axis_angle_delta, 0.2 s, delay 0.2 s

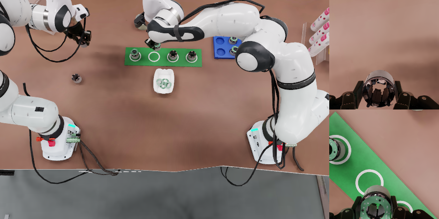R 466 47 104, 2 0 -100, 75 -66 2, 47. L 472 449 102, -1 -1 -100, -13 -99 1, 47. Camera -238 3 1142, 31 -1 -95, 2 -100 1

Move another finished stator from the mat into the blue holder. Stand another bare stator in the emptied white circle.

right position: 0.0 -14.6 1.5; rotation: -0.03 0.07 1.00 21.5; gripper: 0.7
left position: -0.8 -14.5 0.9; rotation: 0.40 -0.58 -0.71 0.7; gripper: 0.6
